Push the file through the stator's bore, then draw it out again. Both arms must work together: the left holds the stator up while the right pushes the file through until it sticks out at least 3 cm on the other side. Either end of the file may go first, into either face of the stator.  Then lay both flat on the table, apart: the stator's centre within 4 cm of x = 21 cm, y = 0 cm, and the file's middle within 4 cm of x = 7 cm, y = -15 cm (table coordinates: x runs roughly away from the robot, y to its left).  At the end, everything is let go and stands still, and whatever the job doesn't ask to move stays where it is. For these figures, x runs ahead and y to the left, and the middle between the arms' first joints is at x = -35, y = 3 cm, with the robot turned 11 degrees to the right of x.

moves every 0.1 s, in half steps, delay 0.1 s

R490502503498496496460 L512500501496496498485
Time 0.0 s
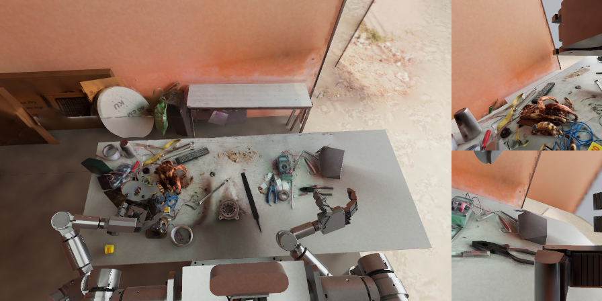C562 R615779340493533594404472503124e602781246 L403778327495536593600497507129e371766248

R478506507497492492460 L526500502494494494485
R475506508495492490466 L528500502495494492500e495500480
R475506508495492490463e485496487 L528502502495494492500e490496475
R474506506497490492508e483496485 L528502502494494494500
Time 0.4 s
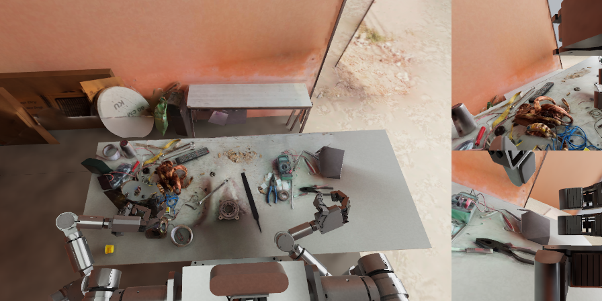C562 R611780341492536593403477500040e601781246 L408779327493541591599493511113e371767246

R476508504495492492500 L526500504494494494500
R478506507495492490500 L526500504495494492500
R475506508495492490500 L528502502495492492500e509506487
R473508508495492490500 L528502502495492492500e509508485
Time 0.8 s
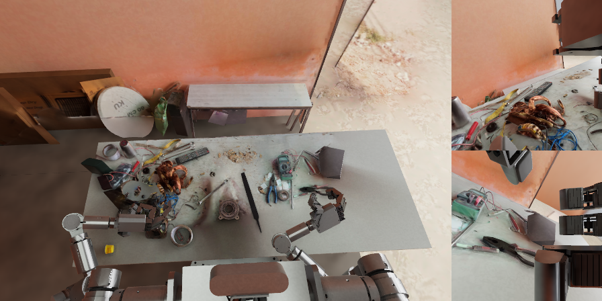C562 R606781342489540591401484495043e600780245 L413779327490546588598489517113e373768244

R473506508497490492500 L528502502494492494500
R475506508497490492500 L528500504494492494500
R480506507495492492500 L522500503494494494500
R480506505495492492500 L522502501494494494500
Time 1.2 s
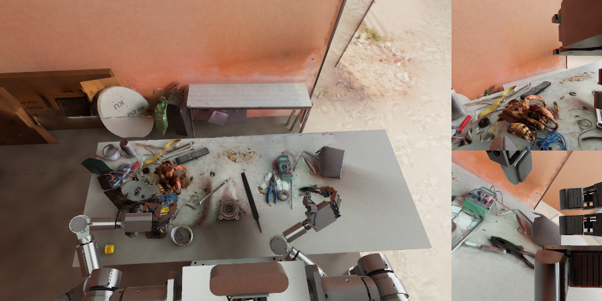C562 R601782344486544589401489490043e599780245 L419779328488551585596485523113e376770242

R476508506497492490500 L526502502495494492500
R473508508495490488500 L528502504495492492500
R473506508495490490500 L528502504493492492500
R474508506495490490500 L528502502493492492500
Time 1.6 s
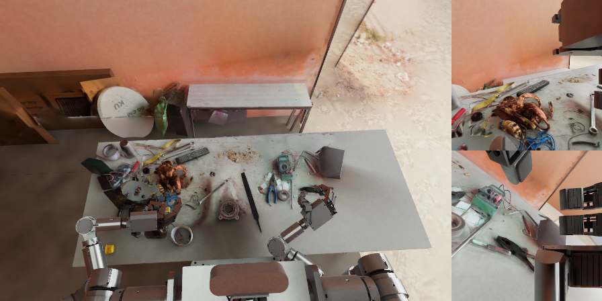C562 R596783346485548586401496484043e600780246 L424780328486556582594481529113e380773241

R482506505497494492500 L518502501496494496500
R482506505496494494500 L518502503496494494500
R476508506495490490500e495498492 L526502504495494492500
R473508508495490488500e495498492 L528504502493492492500
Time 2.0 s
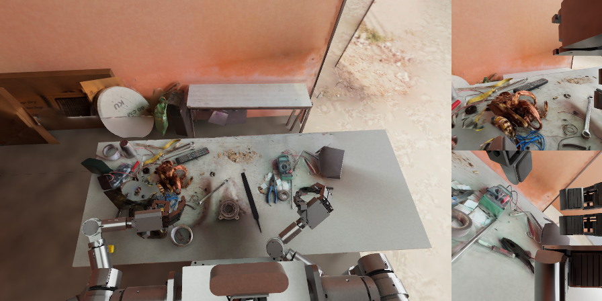C562 R592784347483551584402502479043e600781246 L429781328485560578591478534113e385775239

R473510508495490490500 L528504502493492492500
R474508506495490490500 L526504504493492492500
R474508506495490490500 L526504504493492492500
R473510508495490490500 L528504502493492492500
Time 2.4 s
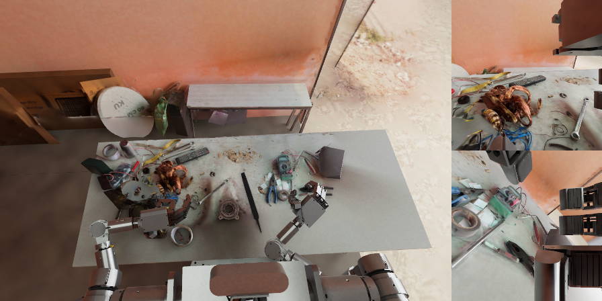C562 R587786349482556581404509473043e599780246 L435782329485566573588475541113e390777238

R473510508493490488500 L528504502493490492500
R472508506495488488500 L526504504493490492500
R476508506497490490500 L524502503495492492500
R476510506495492490500e495498492 L524504503495492492500
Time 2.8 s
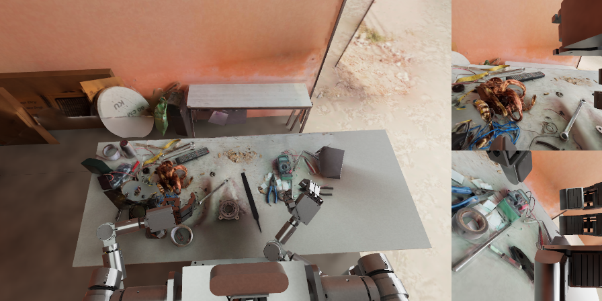C562 R581787351481561577407515465043e600781247 L441783329484571568583472549113e396779236

R474510506493490490500e495498490 L524506501493492492500
R474510506493488488500 L526504502491492491500
R474510506495488488500 L526504504491490491500
R478510505497492490500 L522504503495492492500
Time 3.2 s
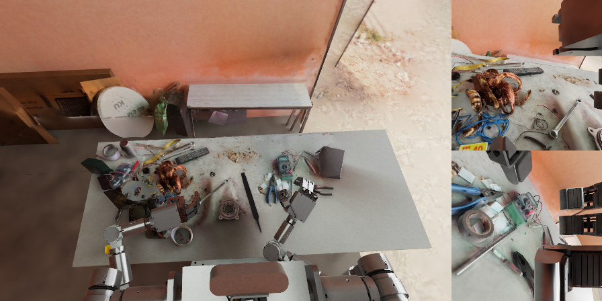C562 R576789353481566573412521458043e599781246 L446784329485577562578471555113e401780234

R478510507495492490500 L522506503495492492500
R474510506493488490500 L524506503493490492500
R472510506495488488500e499500492 L524506503491490491500
R474512506495490488500e495498492 L524506501491492491500
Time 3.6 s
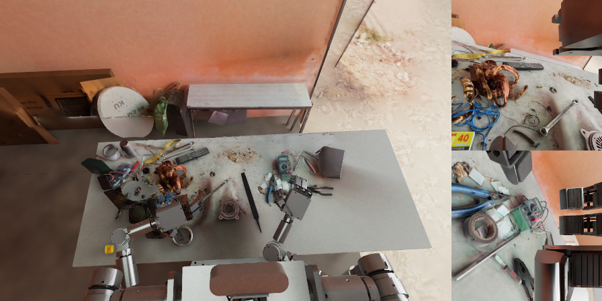C562 R571790354482570569417527451043e600781247 L451785330486581557572469562113e408780231

R480510505495492492500 L518504501494494494500
R480508505495490490500 L518504503495492492500
R474510506493488488500 L522506503493490490500
R472512506493488488500 L524508501491490491500
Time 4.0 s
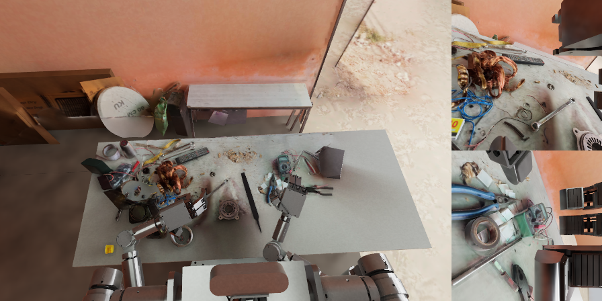C562 R566792356483574565423531445043e600781247 L456787330488585551566469568113e413780229

R474512506495490488500 L524508503491490491500
R482510503497492492500 L516504503494494494500
R480510503495492492500e497500492 L516506501494492494500
R476512504493490488500e494498494 L520508503493490492500
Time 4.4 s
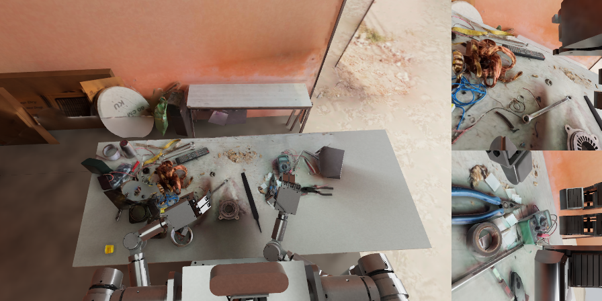C562 R562794357485577561429535439043e601781248 L460788330490589545560469574113e420780227

R474512506493488488500 L522508503491490489500
R474514506495488488500 L522508503491490489500
R482510503497492492500 L516506501494494494500
R482510503495492492500 L514506503494494494500
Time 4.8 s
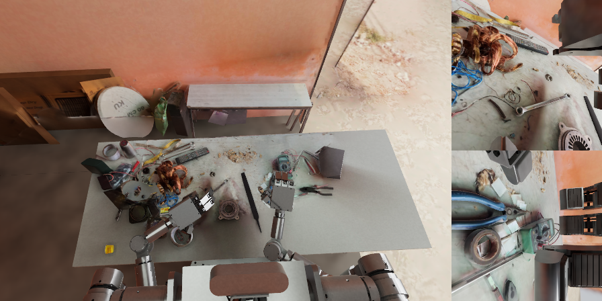C562 R557795359487581557437538432043e601781248 L465790331493592539553471579113e426779224

R476512504493488488500 L518510503491490491500
R474514506493488488500 L522510501491488489500
R474514506493488488500 L522510501491490489500
R484508503497492492500 L512506503494494494500
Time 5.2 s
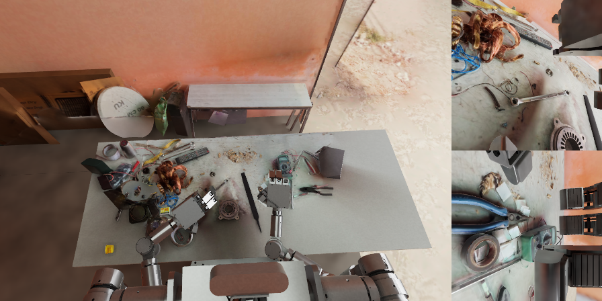C562 R552797360491585552445540426043e601781249 L469792331497595532546473585113e432777222

R484510501497492492500e494498494 L512506503494494494500
R478514503493490488500e494498494 L518510503491490491500
R474514504493488486500 L518512503491488489500
R474514504493488488500 L518510501491490489500
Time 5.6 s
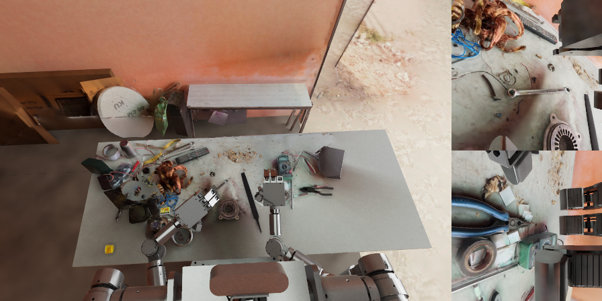C562 R548799362495587549454541421043e601781249 L472794331501596526539475589113e438775220

R476514504493488488500 L518512501491490489500
R476516506493486488500 L518512503491488489500
R474516506493486486500 L518512503489488489500
R476514504495488488500 L516512503491490489500
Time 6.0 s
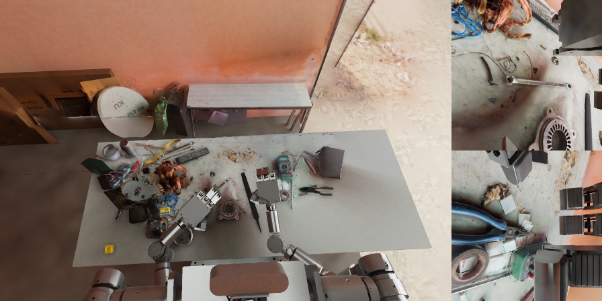C562 R543802363499590544465541416043e601781251 L476797332507598519530480593113e444772219

R476514502493488488500 L516512501491490489500
R476514504493488486500 L516514501489490489500
R476514504493488490500 L516514503491490489500
R478514503493488490500 L514512503493490492500
